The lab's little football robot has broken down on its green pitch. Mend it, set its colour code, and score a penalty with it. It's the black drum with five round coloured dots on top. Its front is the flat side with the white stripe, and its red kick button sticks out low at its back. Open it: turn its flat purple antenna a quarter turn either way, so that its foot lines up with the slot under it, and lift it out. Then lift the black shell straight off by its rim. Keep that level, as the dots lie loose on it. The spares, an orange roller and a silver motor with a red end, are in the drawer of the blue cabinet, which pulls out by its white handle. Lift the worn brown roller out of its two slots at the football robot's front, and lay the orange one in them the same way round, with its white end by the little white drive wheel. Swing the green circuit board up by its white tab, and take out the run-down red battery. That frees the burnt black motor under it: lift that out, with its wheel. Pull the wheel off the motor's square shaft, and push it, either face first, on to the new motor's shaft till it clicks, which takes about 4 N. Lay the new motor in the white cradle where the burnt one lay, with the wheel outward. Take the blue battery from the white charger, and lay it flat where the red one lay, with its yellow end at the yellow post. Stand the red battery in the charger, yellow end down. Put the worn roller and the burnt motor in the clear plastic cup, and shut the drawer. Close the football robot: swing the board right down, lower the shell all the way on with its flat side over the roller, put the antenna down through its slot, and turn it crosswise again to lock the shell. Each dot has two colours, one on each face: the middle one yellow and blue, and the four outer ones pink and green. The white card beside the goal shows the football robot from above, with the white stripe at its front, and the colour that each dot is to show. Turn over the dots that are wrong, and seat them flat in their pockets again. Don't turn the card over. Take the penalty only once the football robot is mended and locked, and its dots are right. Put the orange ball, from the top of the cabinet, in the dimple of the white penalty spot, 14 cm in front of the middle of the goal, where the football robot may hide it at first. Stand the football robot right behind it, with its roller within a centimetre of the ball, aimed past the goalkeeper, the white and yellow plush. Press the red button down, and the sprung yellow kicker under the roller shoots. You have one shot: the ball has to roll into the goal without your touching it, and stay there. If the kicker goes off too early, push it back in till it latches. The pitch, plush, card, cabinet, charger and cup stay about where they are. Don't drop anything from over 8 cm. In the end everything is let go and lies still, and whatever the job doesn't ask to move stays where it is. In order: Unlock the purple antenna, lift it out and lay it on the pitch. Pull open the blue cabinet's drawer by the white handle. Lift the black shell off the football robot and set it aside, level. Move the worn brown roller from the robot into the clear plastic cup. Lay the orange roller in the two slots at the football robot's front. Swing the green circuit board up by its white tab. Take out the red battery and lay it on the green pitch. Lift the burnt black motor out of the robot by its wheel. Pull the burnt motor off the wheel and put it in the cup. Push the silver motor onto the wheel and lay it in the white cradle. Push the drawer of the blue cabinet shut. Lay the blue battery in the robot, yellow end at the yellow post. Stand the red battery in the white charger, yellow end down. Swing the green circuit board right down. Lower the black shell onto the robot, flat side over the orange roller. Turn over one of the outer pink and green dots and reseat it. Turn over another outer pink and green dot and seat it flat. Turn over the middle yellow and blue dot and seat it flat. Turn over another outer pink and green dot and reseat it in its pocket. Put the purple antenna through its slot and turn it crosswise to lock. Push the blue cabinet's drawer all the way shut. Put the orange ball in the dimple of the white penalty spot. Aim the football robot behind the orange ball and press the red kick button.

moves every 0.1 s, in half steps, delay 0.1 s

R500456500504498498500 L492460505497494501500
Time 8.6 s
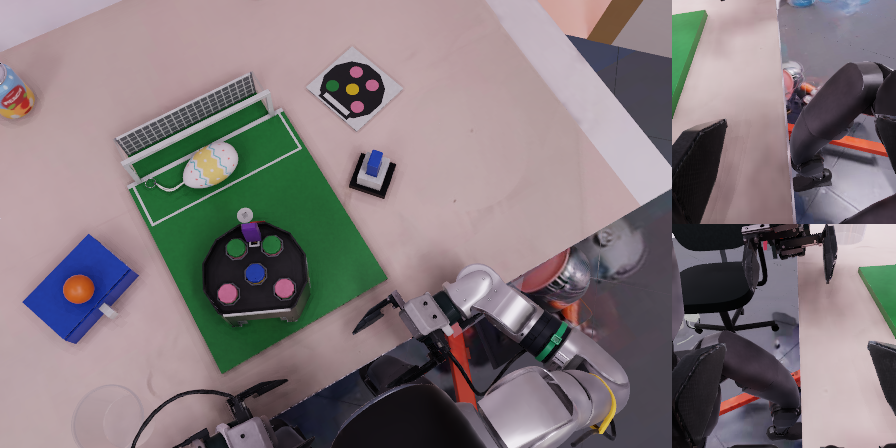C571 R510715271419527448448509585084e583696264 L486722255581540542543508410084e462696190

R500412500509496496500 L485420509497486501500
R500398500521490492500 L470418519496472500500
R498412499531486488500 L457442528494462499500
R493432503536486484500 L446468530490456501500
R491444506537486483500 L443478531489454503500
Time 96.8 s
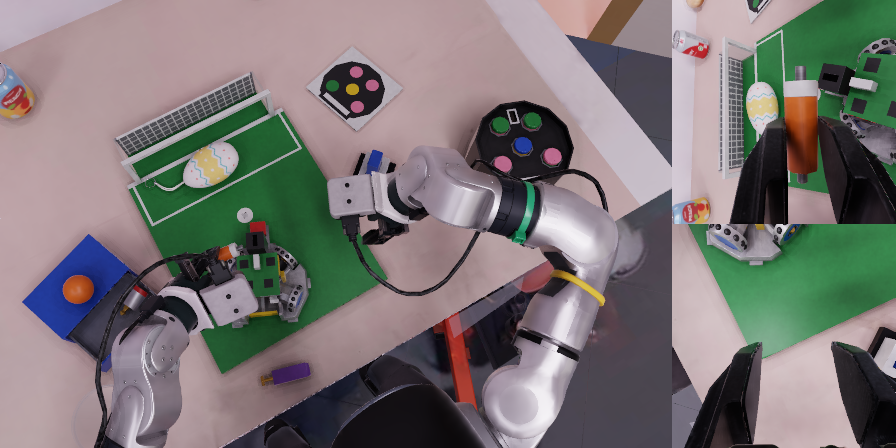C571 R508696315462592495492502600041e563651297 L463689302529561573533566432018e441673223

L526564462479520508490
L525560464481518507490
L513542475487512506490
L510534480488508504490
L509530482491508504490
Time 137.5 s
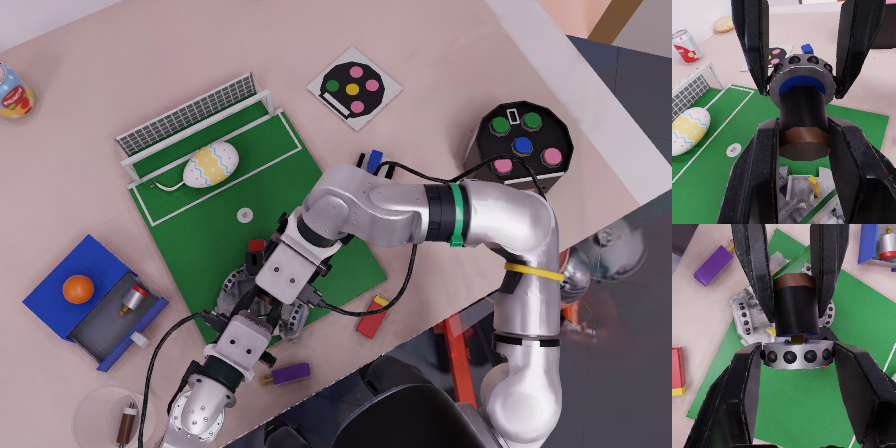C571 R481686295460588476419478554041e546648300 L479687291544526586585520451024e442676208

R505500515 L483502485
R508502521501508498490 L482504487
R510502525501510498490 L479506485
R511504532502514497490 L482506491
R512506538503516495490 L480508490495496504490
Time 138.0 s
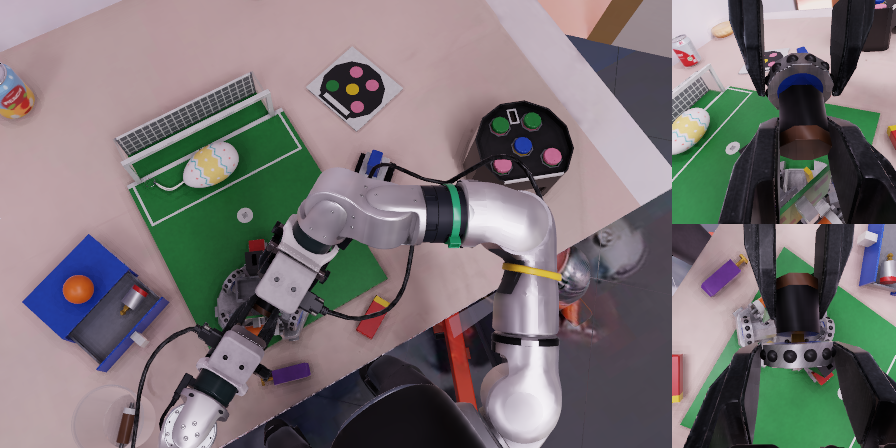C571 R480685291459587472416476548041e546648300 L478685287546524586584520449024e443673203

R514508542503518495490 L479512489493496503490
R515508544503520495490 L477512488494496501490
R517508548503522495490 L477512488494496501490
R508506514501506498490 L488500493
R504508505 L494490499
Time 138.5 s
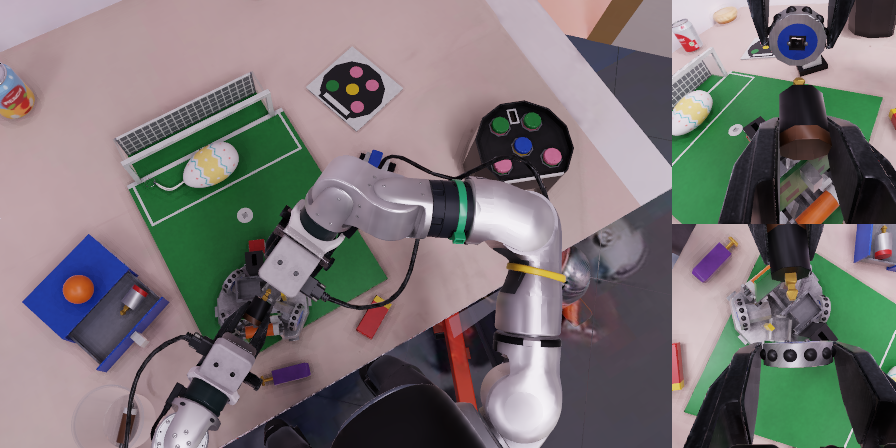C571 R481685297459588477420477555041e547648300 L474688285544528585585519450024e444670200

R504508505 L494492501
R504508505 L494496501
R502508504 L496496500
R502506504 L496498500
R502504504
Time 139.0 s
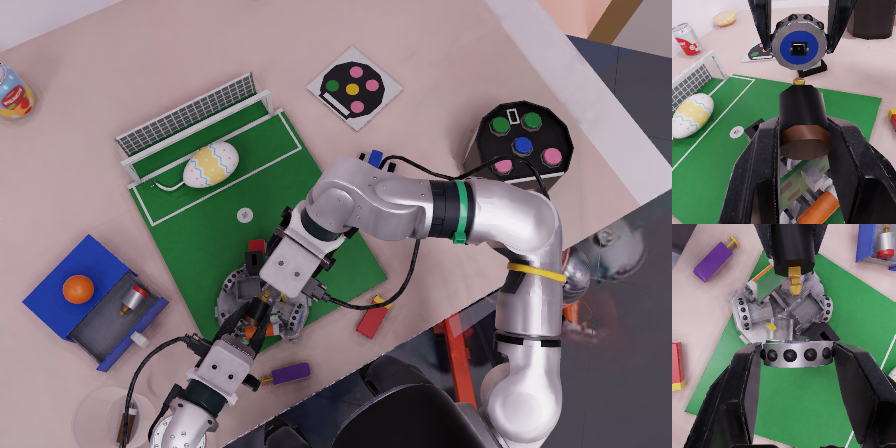C571 R482686297459588477420477555041e547648300 L474687284544528585584520450024e444670199

hold
hold
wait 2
L483504494488500509490
L465508488477502519490
L451512484467502527490
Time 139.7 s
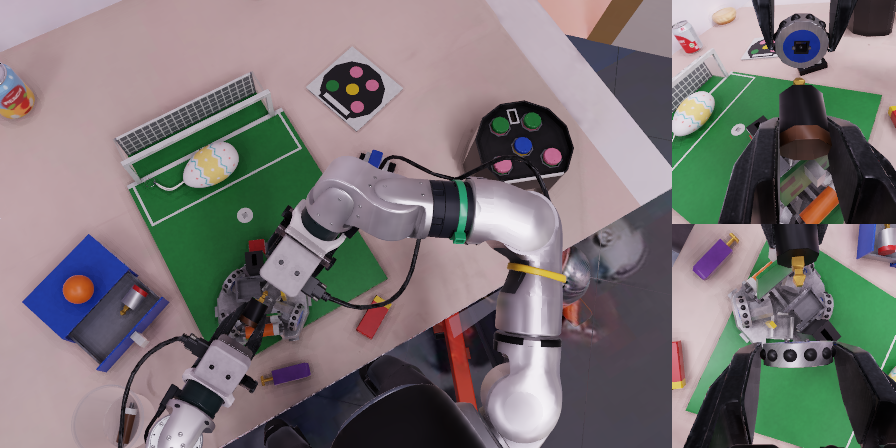C571 R482686297459588477420478555041e547648300 L472688284544532584583521449024e444667199

L451510484466502524490
L448510482465500523490
L443514479463498522490
L437516473461494521490
L430520469459492521490
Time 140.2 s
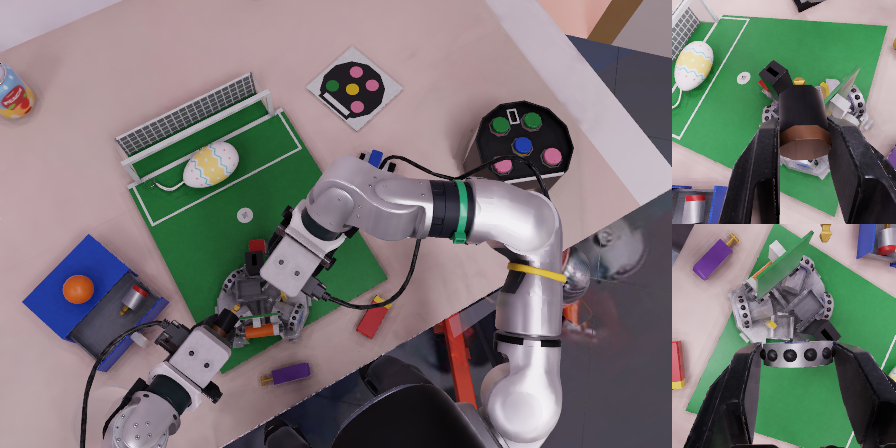C571 R482686297459588477420478555041e547648300 L463689280538559572578522441024e444657200

L421520461457486520490
L417518459459482517490
L416520450458478514490
L416516450459476513490
L439512465473482509490
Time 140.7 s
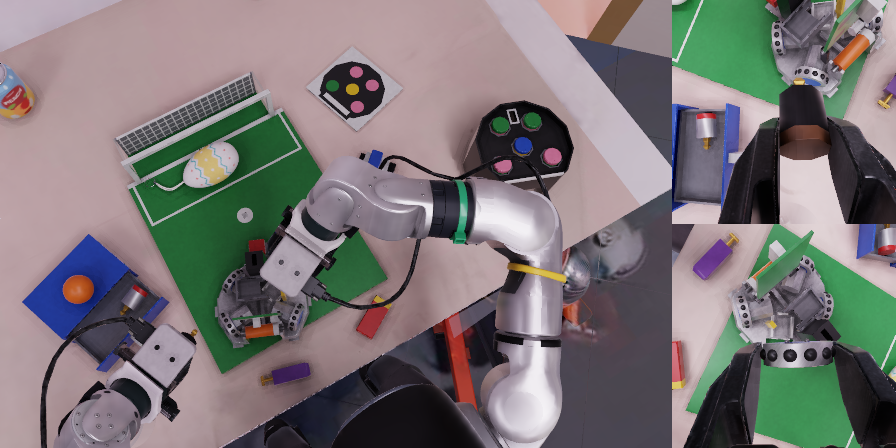C571 R482686297459588477420478555041e547648300 L448692272524581553580515441024e444656202

L442512464475478506490
L440512456472474504490
L429510447470466503490
L431512444471464501490
L454510460481474500490
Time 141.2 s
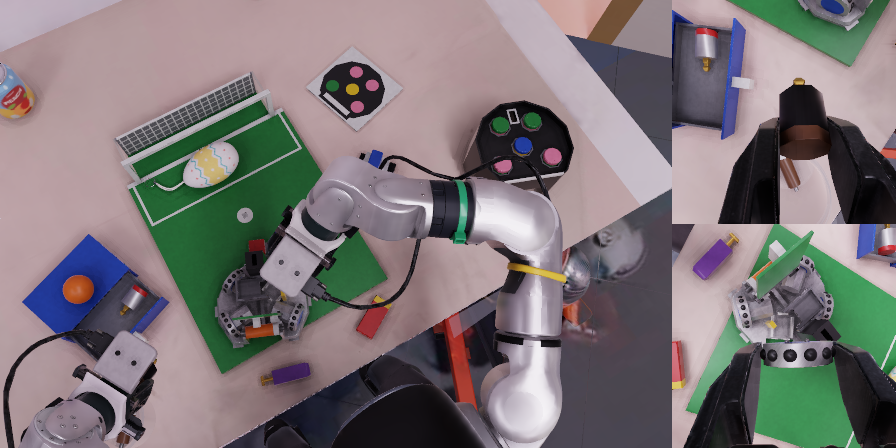C571 R482686297459588477420478555041e547648300 L437694263514591538588506453024e443655203

L460506466486474501490
L464506466487474499490
L461506464487472499490
L472502476492482502490
L475500480493484503490
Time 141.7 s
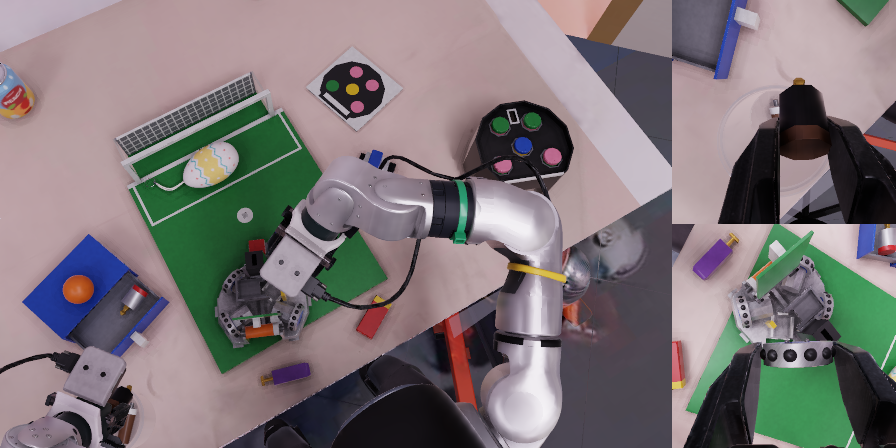C571 R482686297459588477420478555041e547648300 L430696256511595529595499468024e444654203

L477500481493484500490
L477502481493484500490
L478502482494486501490
L483502485494488501490
L482502484494488501490
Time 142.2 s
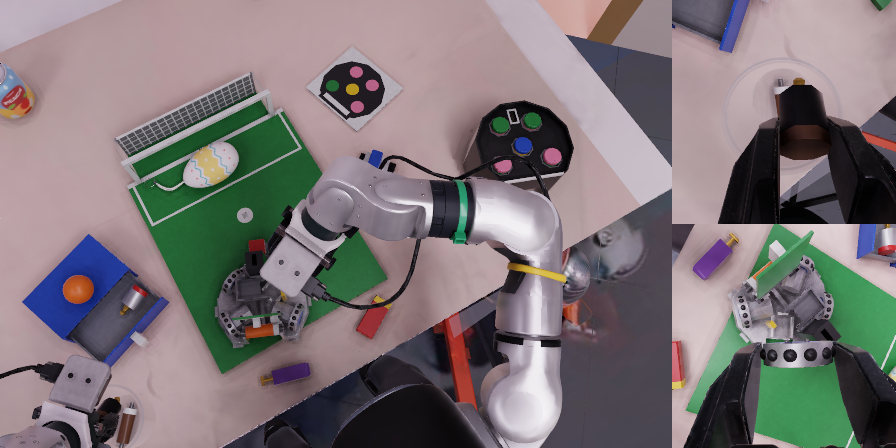C571 R482686297459588477420478555041e547648300 L427697252509596526597497476024e444654203

L482502484494486501490
L484500488496490500490
L486500492497492501490
L489498495
L494500499
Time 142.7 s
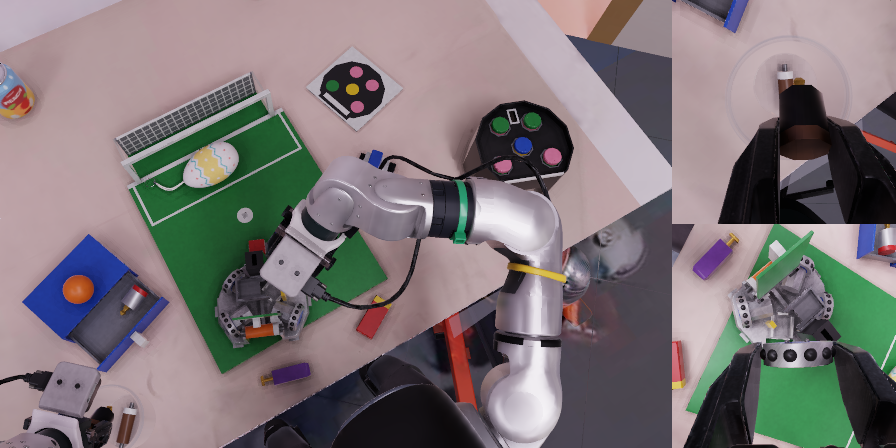C571 R482686297459588477420478555041e547648300 L425697250509597523598496481024e444654202

L494500499
L494500499
L496500500
L496498500
L496500500
L496500500
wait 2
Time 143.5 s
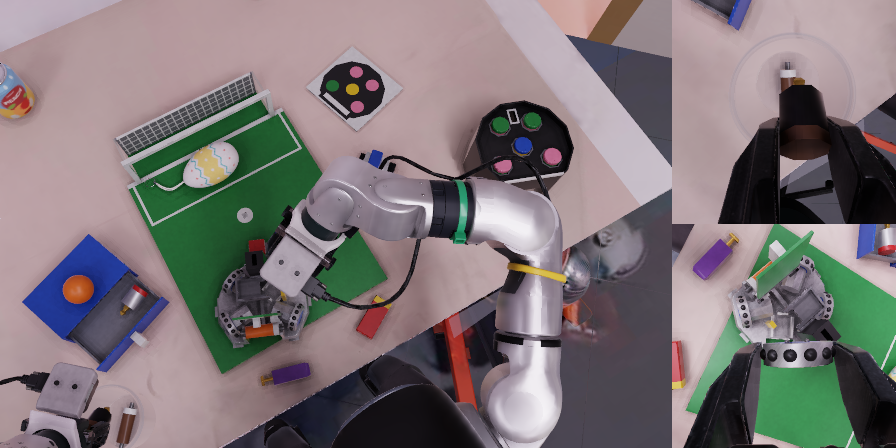C571 R482686297459588477420478555041e547648300 L424697250508597523598496483024e444654202

hold
L497524498
L491548495
L495560497
L497550505
L499542509
L502524508
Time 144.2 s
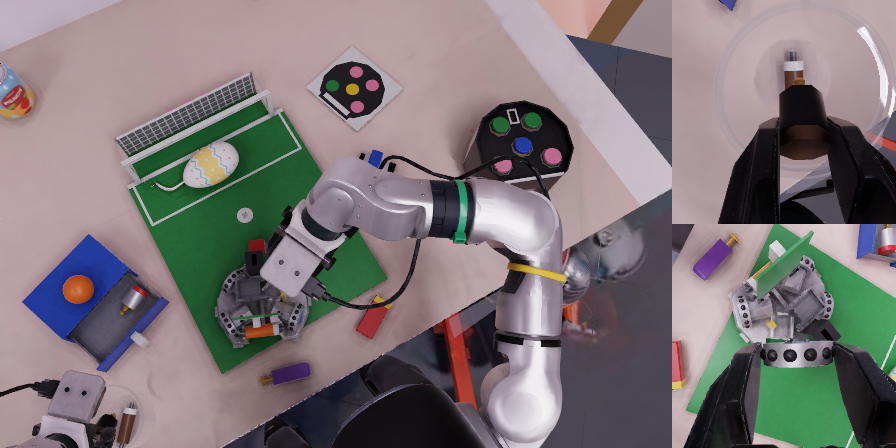C571 R482686297459588477420478555041e547648300 L423708248508597522598496483024e444656202

L501520506
L501520503
L502524501
L502520501
L502516501
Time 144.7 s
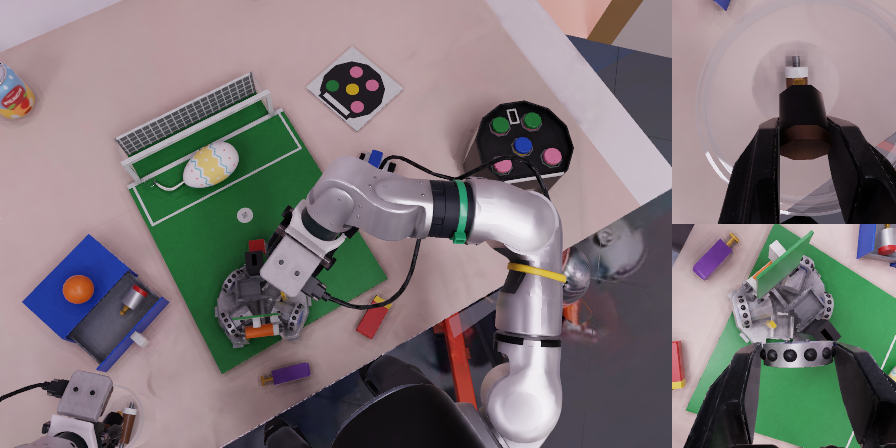C571 R482686297459588477420478555041e547648300 L423713249508597523598496482024e443658202

L502516501
L502516501
L502514501
L502508501500500500514
L502504501500500500509
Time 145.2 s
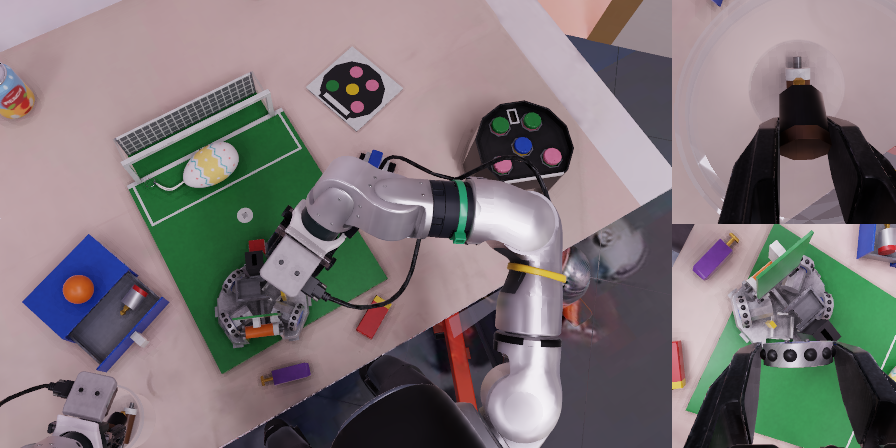C571 R482686297459588477420478555041e547648300 L423716249508597523598496482024e443660202

L502502501500500500507
hold
hold
hold
hold
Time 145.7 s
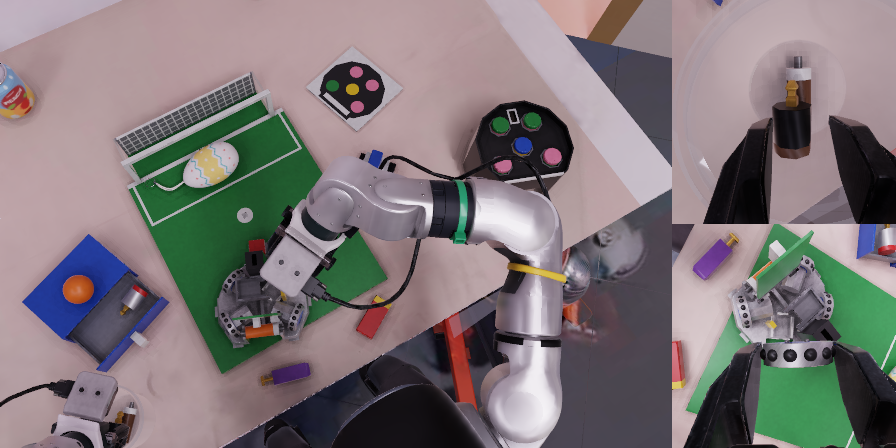C571 R482686297459588477420478555041e547648300 L423717249507597523598497483032e443659202

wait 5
L500460500
L500422500
L499404525504502498500
L496412549505504496500
L494450567505506496500
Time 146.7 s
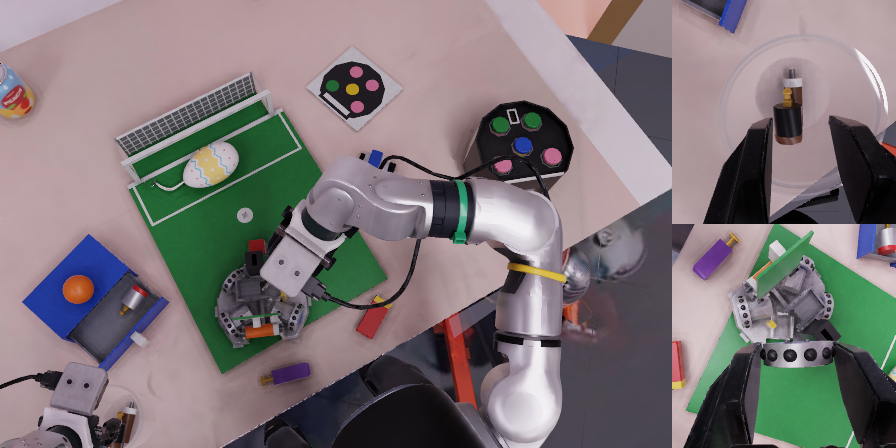C571 R482686297459588477420478555041e547648300 L424704253510596526598496480032e443657204

L489482564499506497500
L492500566498508499500
L490500543
L493514542496510507500
L496526552496514510500e502502550
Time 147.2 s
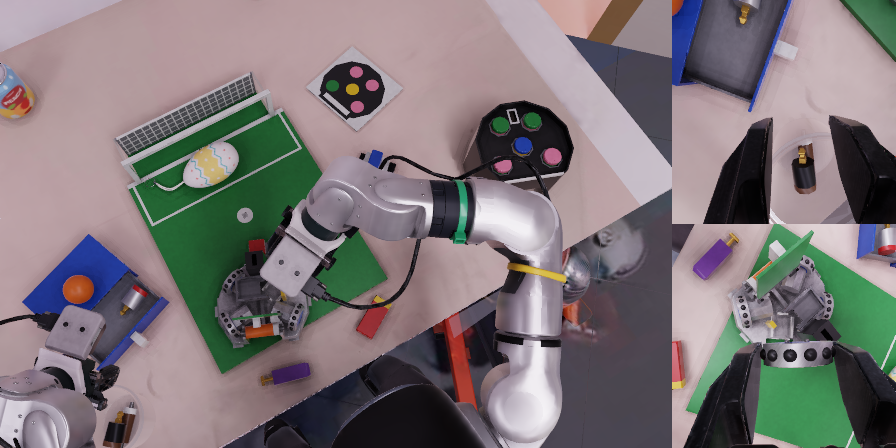C571 R482686297459588477420478555041e547648300 L423699268513595528596494473032e440662218

L502532574497520512500e504504566
L497524547498512511500
L499534544496514514500
L496536549497516520500
L499540558498520522500
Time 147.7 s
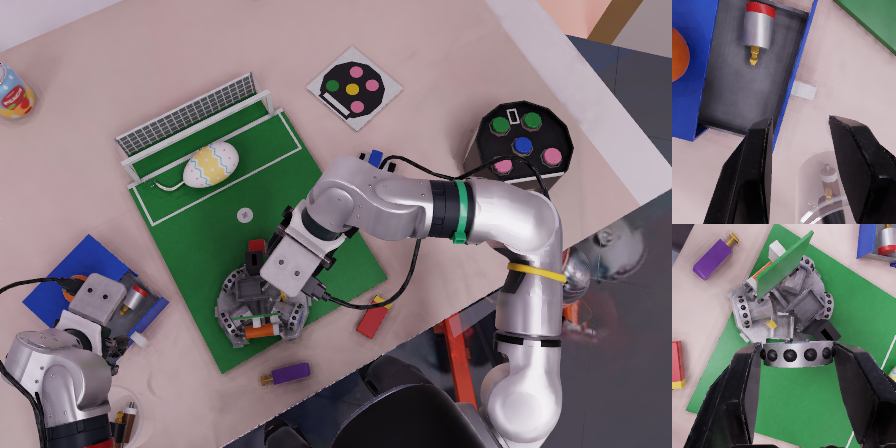C571 R482686297459588477420478555041e547648300 L424706280510596525592500462032e441663228

L493524542498514518500
L491518534499510516500
L493516531499510516500
L496516530501510514500
L496512526502508513500
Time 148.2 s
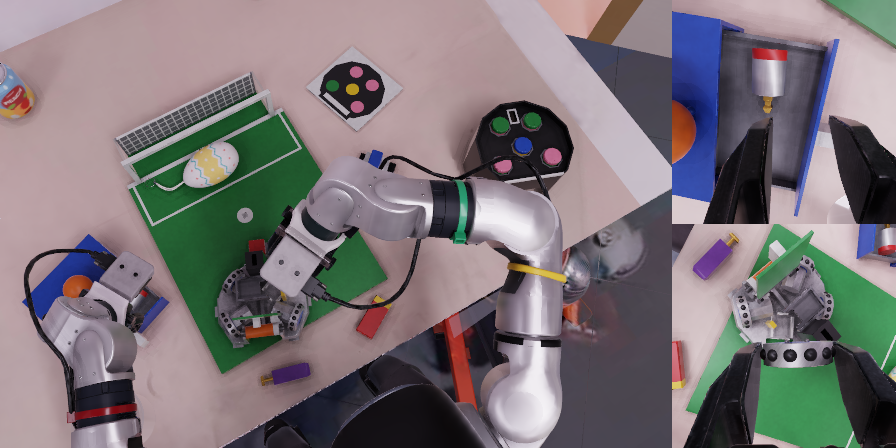C571 R482686297459588477420478555041e547648300 L425714288502597522588509452032e443667236

L495508523500508512500
L497506520501506510500
L497506517499506509500
L497502517501506510500
L497506517499506509500
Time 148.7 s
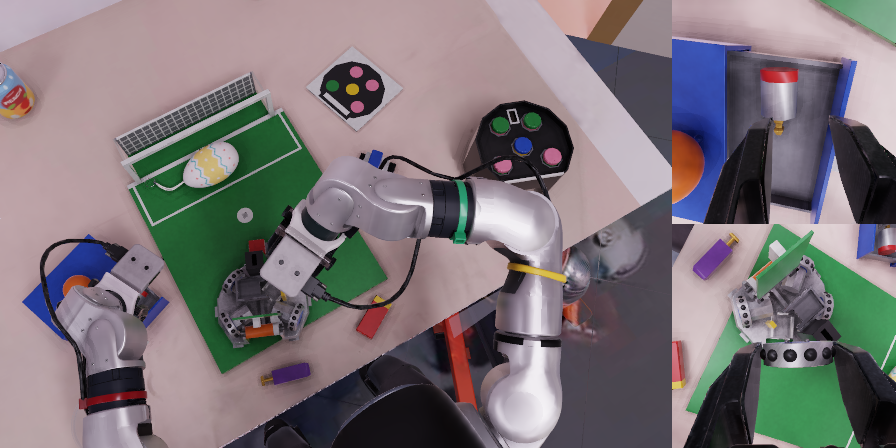C571 R482686297459588477420478555041e547648300 L425717292498597522585513449032e445669240

L497502517500506507500
L497498512501504506500
L498494508501504506500
L499492506
L499492506
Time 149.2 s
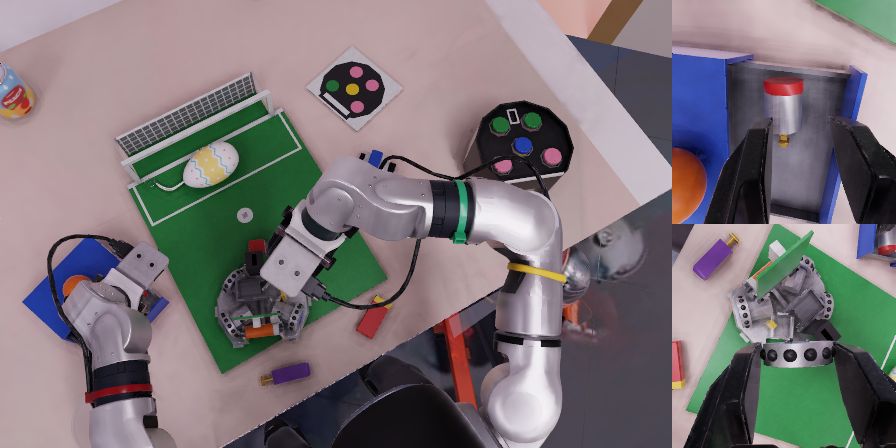C571 R482686297459588477420478555041e547648300 L425719293496597522584515447032e446670241

L497492505
L497492505
L498492503
L499494502
L499498502
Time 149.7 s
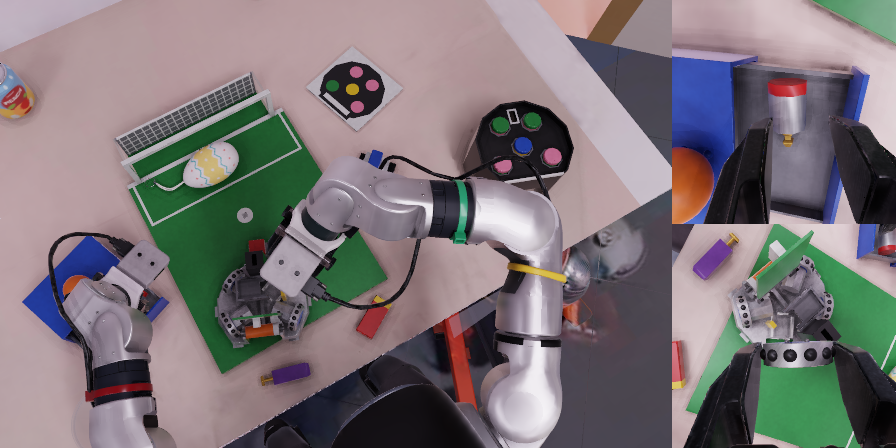C571 R482686297459588477420478555041e547648300 L424718294495597522583517446032e446670242

hold
hold
hold
hold
L497510505
L494518510499500497500
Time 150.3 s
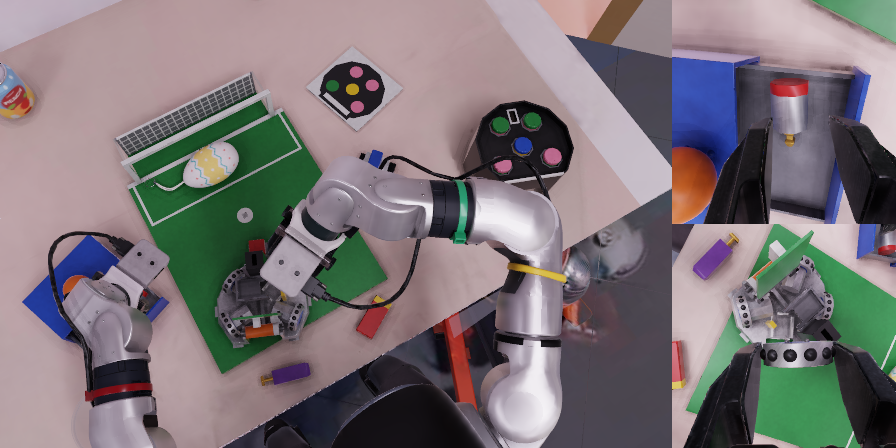C571 R482686297459588477420478555041e547648300 L424718294495597522583517446032e446670242

L490522513
L488520509
L491514504498498499500
L493512503
L496514502
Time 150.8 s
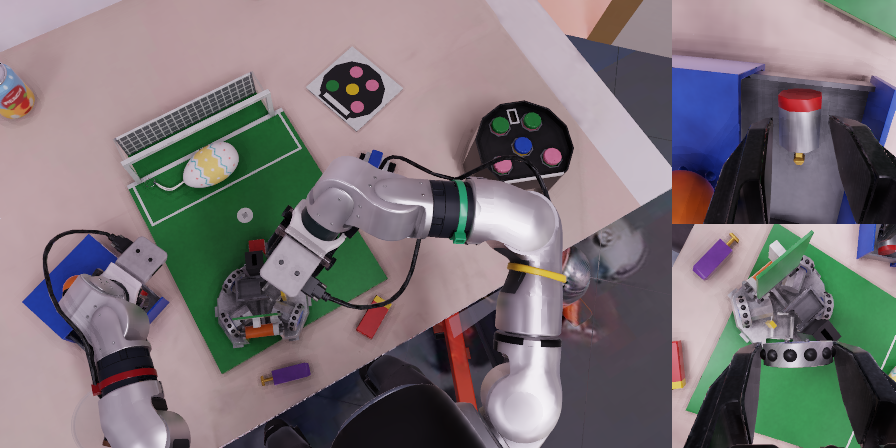C571 R482686297459588477420478555041e547648300 L423722296496597522583515447032e449671246

L498518503
L498518503
L498514503
L497506501
hold
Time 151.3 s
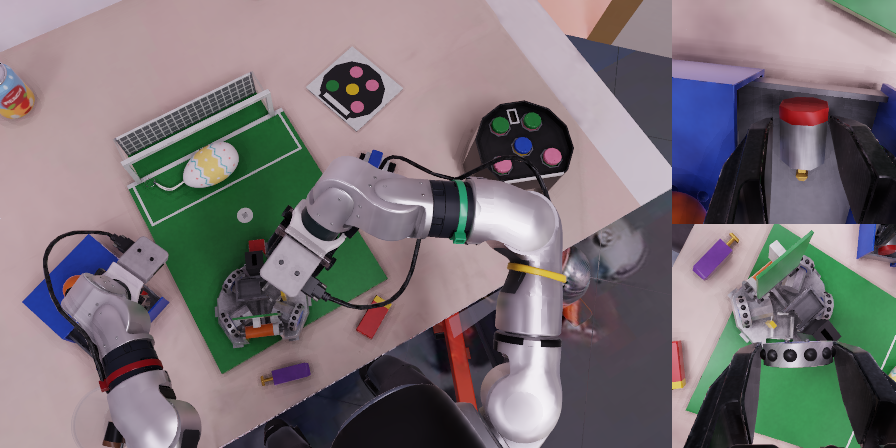C571 R482686297459588477420478555041e547648300 L423725297497598522583514447032e451672249

hold
hold
L498500499499500502468
L498500499499500502468
L498500499499500502476
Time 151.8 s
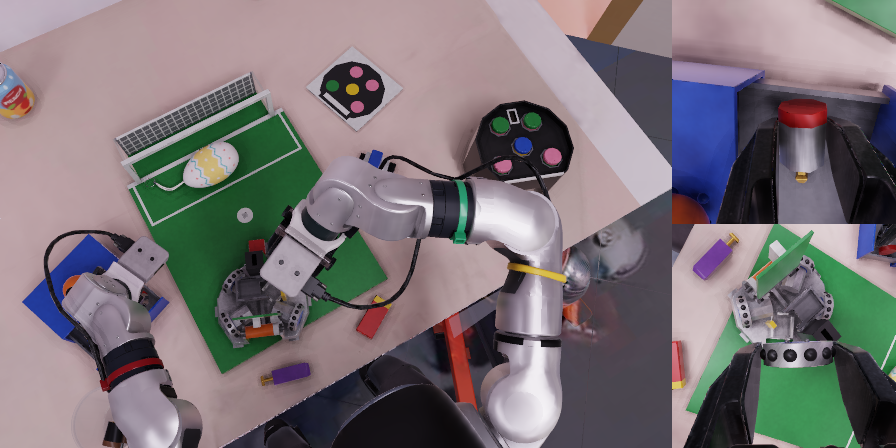C571 R482686297459588477420478555041e547648300 L423725297496598521583515447025e452672249

L498500499500500500476
L498500499500500500476
hold
hold
hold
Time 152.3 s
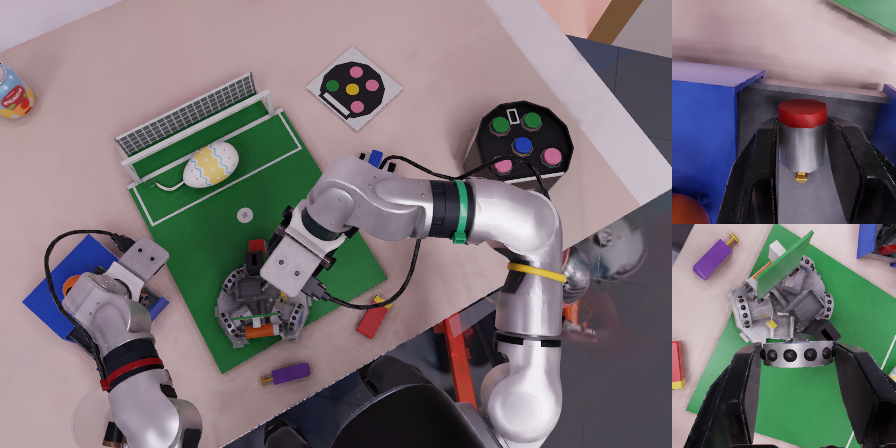C571 R482686297459588477420478555041e548649300 L423725297496598521583515446025e451671249

hold
R492502502495514509490 L500476500
R485502502491528515490 L500452500
R479500499486536519490 L508436502504498493490
R478498498486538522490 L519436507508496486490
R477498500486538522490 L530448509516490474490
R478498501486540522490 L537458513521486466490
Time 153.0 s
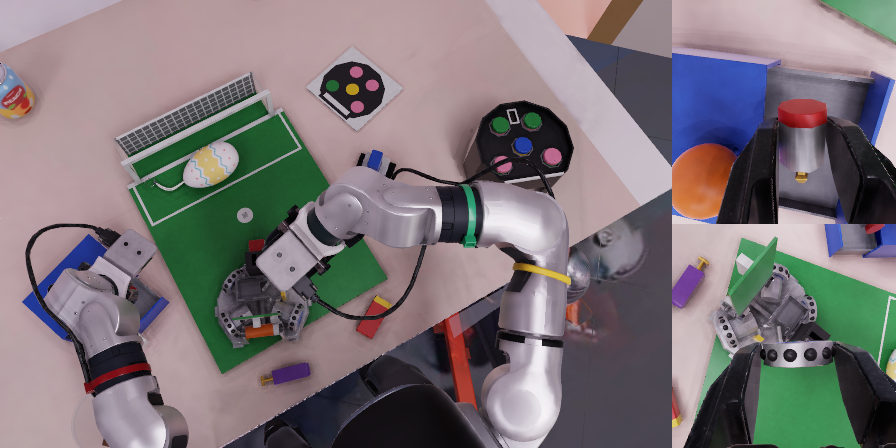C571 R479687298445582482437474573041e550651300 L422714297498597524585514450025e449667246

R477496500487538525490 L542464516524484461490
R479496499487538525490 L543468515525484459490
R478494498487538525490 L543468515525484459490
R478492498488538523490 L543464515527484460490
R478494501486538522490 L543462517527482460490
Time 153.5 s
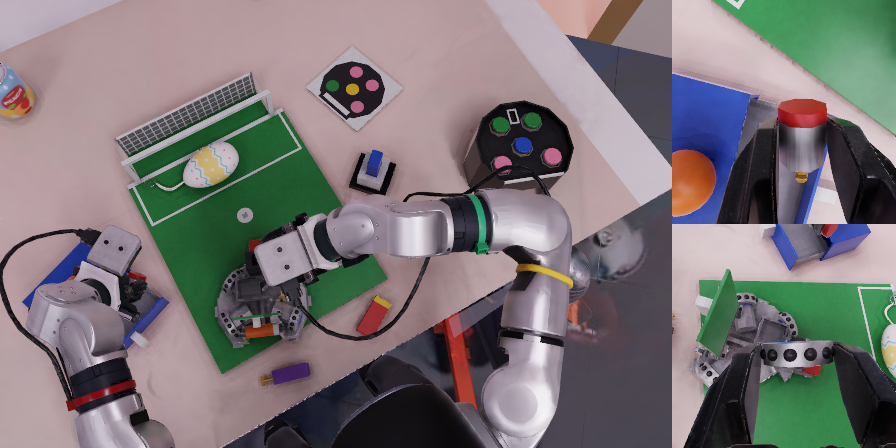C571 R475688300429570494467473591041e553655301 L429707299518590541593498463025e446666242

R478494498486538522490 L540462515527482460490
R478494498487538525490 L541460518528484458490
R478494498487538525490e491542504 L539458517528484458490
R476492497487538525490e486546503 L539456517530482460490
R477488500489538526490 L540454515529482461490
